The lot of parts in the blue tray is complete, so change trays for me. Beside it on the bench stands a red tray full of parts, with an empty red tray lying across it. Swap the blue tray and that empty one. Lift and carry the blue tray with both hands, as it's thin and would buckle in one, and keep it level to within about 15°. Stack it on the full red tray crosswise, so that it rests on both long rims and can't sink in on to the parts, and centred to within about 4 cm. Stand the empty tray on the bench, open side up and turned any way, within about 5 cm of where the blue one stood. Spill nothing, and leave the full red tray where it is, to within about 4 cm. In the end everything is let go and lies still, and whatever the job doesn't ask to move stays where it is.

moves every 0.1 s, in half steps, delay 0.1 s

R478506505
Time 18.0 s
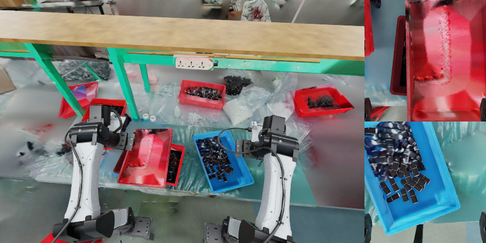C551 R573654330505591542599500489098 L436651338505590543599500490098

R457514510502500504500
R413526521504500508489
R385530527509504510489
R364530534511506511485
R362530540513512513491
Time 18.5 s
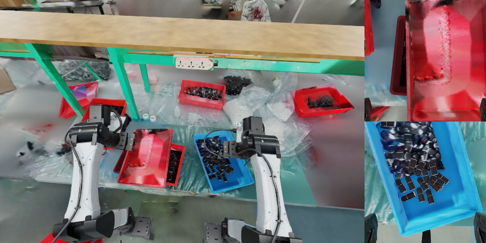C551 R557661332499592540600502497086 L436651338505590543599500490098

R364532546515518513487
R365536550515520515491
R363540556513520515487
R363540558513520515491
R359538558515518515487
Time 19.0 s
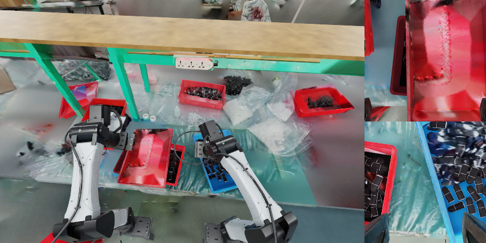C551 R525670338493590543600509499065 L436651338505590543599500490098

R357536556515516517491
R357538556515516519484
R357536558517514521488
R381542555517514519494
R405550547517512515500
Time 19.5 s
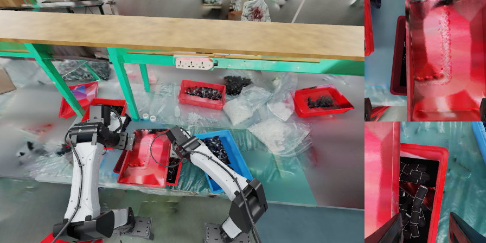C551 R497684345488588545599515497043 L436651338505590543599500490098

R442550537515512511500
R470554528512510507500
R487536519508508504500
R493514516508506504500
R493496514506504504500
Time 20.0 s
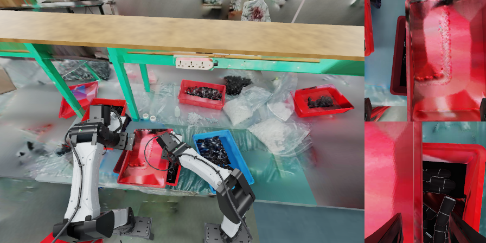C551 R487695349486586549598520494043 L436651338505590543599500490098

R497496510506504502500
R498500506
R500500506
hold
hold
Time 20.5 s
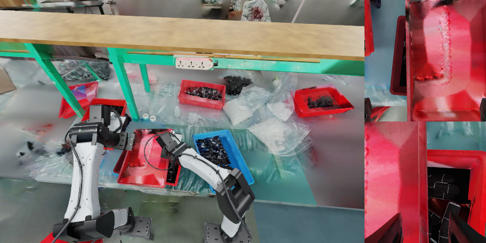C551 R487694350485584552597522493043 L436651338505590543599500490098

R500504500
R500504498
R500504498
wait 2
R496518500
R492532500
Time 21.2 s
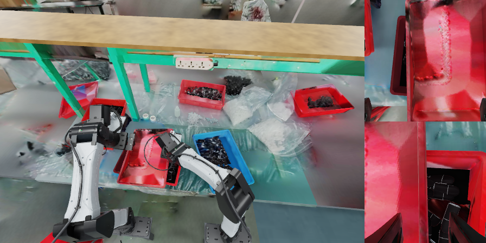C551 R487694350486584552597521493043 L436651338505590543599500490098

R484550501
R480558503
R478550505
R478538507
R484516509504500506500
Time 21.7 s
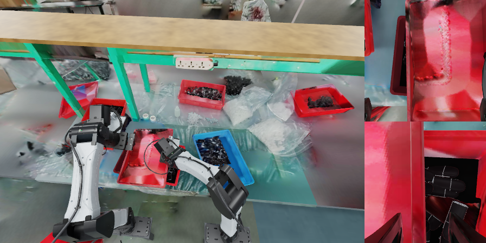C551 R485706349487586550598519493043 L436651338505590543599500490098

R489500511504500506500
R494494508
R496494506
R498494504
R500496502
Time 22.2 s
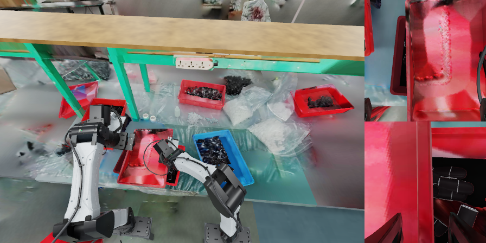C551 R483707350486584552598521493043 L436651338505590543599500490098

R500496502
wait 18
R500498500500500500460
R500498500500500500460
R500498500500500500480
R500496502500500500492
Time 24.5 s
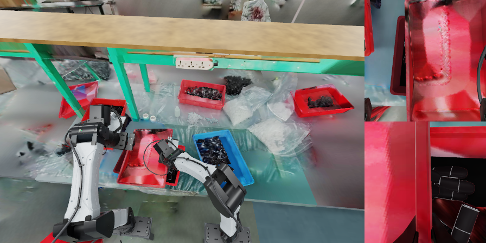C551 R483707350485585551598521493009 L436651338505590543599500490098

R500496502500500500492
R498498502500500500492
R498480502
R498464502
R498452502
R498442502
R496450504504500504492
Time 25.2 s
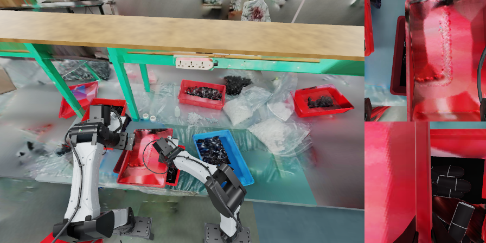C551 R483705350488586549598518493009 L436651338505590543599500490098

R492458506506500506492
R490464509508500508492
R490464509509500510492
R491464511511500509492
R491464511511500509492
R491468511509500510492
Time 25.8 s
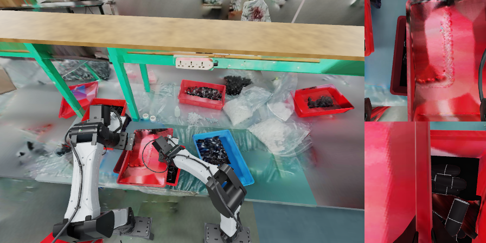C551 R484703349489587548598517493009 L436651338505590543599500490098

R491474511508502508492
R491484511506502506492
R490492509504500504492
R494494508
R496496506
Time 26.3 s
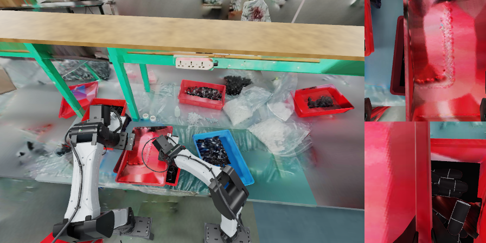C551 R483699350486585551598520493009 L436651338505590543599500490098

R498498504
hold
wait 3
R522502497500502500492
R544502492
R593502481500504500492
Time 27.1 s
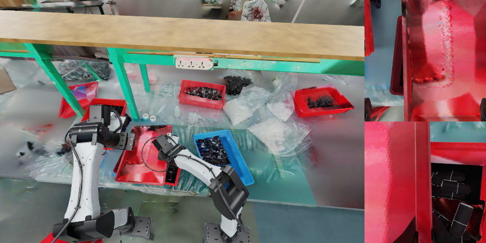C551 R483698350485584552598521494009 L436651338505590543599500490098

R632508468498506498492
R658512463496506498492
R662514461496504498492
R658516459496500500492
R654520455494498498492
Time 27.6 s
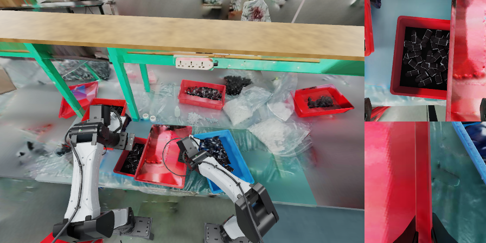C551 R512696346490583555597522485009 L436651339505590543599500490098

R650524453494494498492
R645526452492492500492
R641532446488490501492
R637534442486488501492
R631538438484486503492
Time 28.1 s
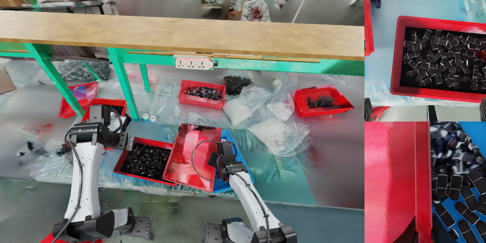C551 R553693341498580560595521475009 L436651339505590543599500490098

R627542437482482505492
R621544437482480509492
R611542442485478511492
R605534450489476515492
R604522460495476516492
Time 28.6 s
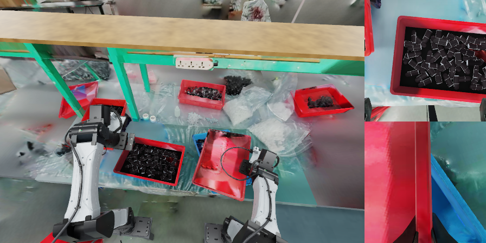C551 R586696331506583555593515467009 L436651339505590543599500490098

R606516466499478518492
R604518466499480520492
R602522466499480522492
R598524466499482524492
R596526466501486526492
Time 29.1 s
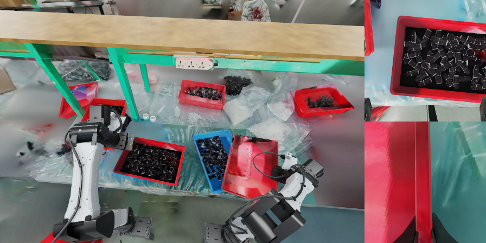C551 R622695324509584553593511466009 L436651339505590543599500490098

R594528469504488530492
R592530469504490532492
R592530471506492534492
R579542472506494534492
R563554474506494538492
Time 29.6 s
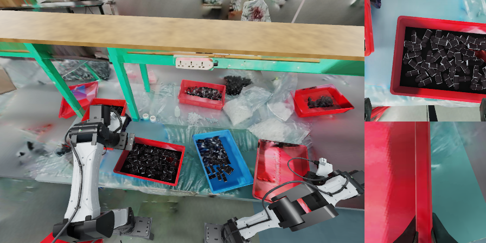C551 R657694317513585552593507464009 L436651339505590543599500490098

R525586483506494540492
R498612492506492542492
R464630500508492542492
R452632509510492537492
R449610511512494533492
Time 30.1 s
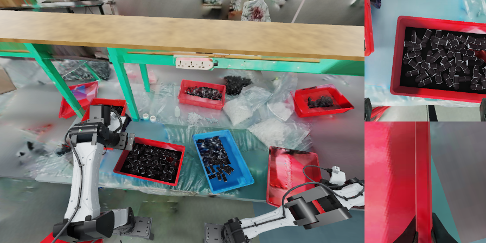C551 R672708312511586550593509464009 L436651339505590543599500490098

R448596509512496531492
R450584509512496529492
R446582509512496531492
R442572507510496533492
R440564507510496535492
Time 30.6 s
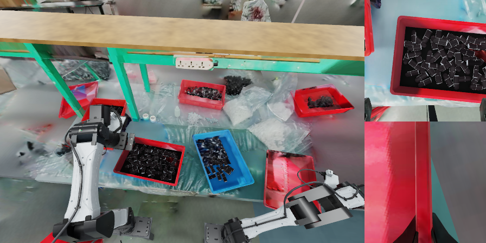C551 R673715313511585551593508465009 L436651339505590543599500490098

R442558505508496534492
R442558505508496534492
R442558505508496534492
R442558505508496534492
R446552503508496530492
R458532500505496524492
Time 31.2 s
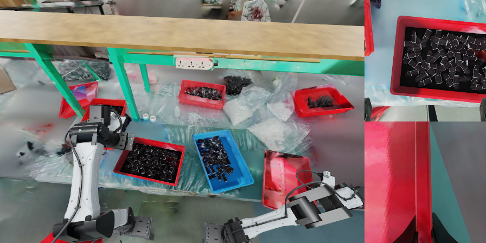C551 R669721314503584554592518466009 L436651339505590543599500490098

R474512497501498512492
R488500497
R490498497
R492498496
R492498496
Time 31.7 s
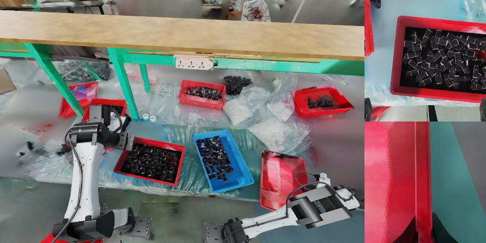C551 R666723314500584555592522467009 L436651339505590543599500490098

R494498498
R494498498
R494498498
R494498498
R494498498
R496498498
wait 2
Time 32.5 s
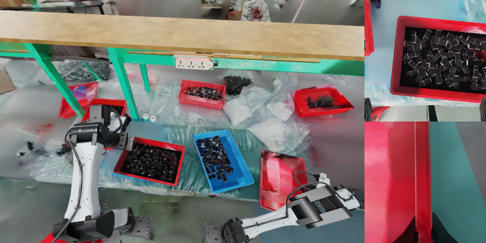C551 R666723314499584555592523467009 L436651339505590543599500490098

hold
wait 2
R500498498500500500522 L520508503500498498500
R502498498500500500522 L539516508500496498500
R510474497500500498520 L569528512500492496491
R528448500501498490500 L583532517502486496491
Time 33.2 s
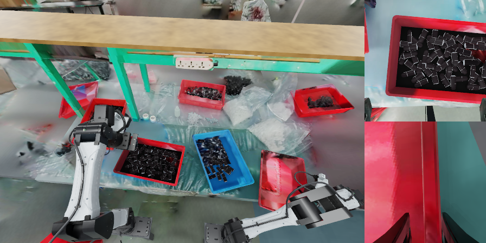C551 R663724313494584554590528466030 L440653339506591541599499488096

R540396502503498486508 L589530521506478496490
R546356501503498484506 L587528523508474494495
R511356517501494486507 L584530527508470494492
R470376534499488490500 L584534531506468494494
R413428559496478498500 L586538535504470496491
